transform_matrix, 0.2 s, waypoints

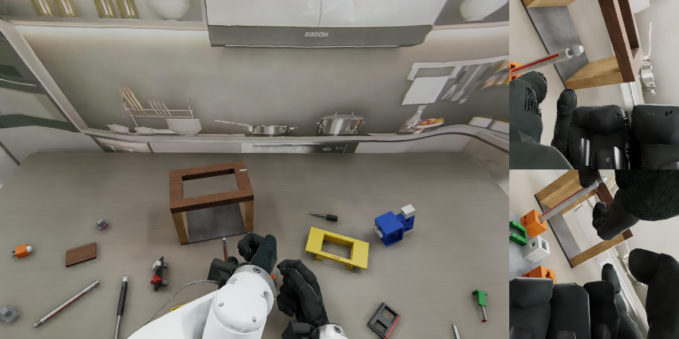R 402 -67 113, 63 50 59, -62 -12 77, 18, tips -17 -134 176, -16 -165 175, -15 -132 119, 0 -126 108, 13 -127 98. L 423 29 119, 37 56 -74, 83 -55 0, 20, tips -7 140 187, -8 170 181, -9 142 118, 2 139 106, 16 129 87. Camera 96 -6 694, 72 1 -69, 3 -100 1
right matrix: -0.458 -0.623 0.634 0.402 0.857 -0.120 0.501 -0.067 -0.236 0.773 0.589 0.113; gripper: 0.018; thumb: -0.017 -0.134 0.176; index: -0.016 -0.165 0.175; middle: -0.015 -0.132 0.119; ring: 0.000 -0.126 0.108; little: 0.013 -0.127 0.098
left matrix: 0.412 0.832 0.372 0.423 0.612 -0.555 0.564 0.029 0.675 -0.005 -0.737 0.119; gripper: 0.020; thumb: -0.007 0.140 0.187; index: -0.008 0.170 0.181; middle: -0.009 0.142 0.118; ring: 0.002 0.139 0.106; little: 0.016 0.129 0.087

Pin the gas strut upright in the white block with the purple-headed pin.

right matrix: -0.458 -0.622 0.635 0.402 0.857 -0.120 0.500 -0.067 -0.235 0.774 0.588 0.113; gripper: 0.022; thumb: -0.018 -0.133 0.177; index: -0.017 -0.166 0.176
left matrix: 0.437 0.833 0.341 0.414 0.694 -0.553 0.461 0.036 0.572 0.035 -0.819 0.124; gripper: 0.022; thumb: -0.007 0.141 0.187; index: -0.008 0.169 0.181
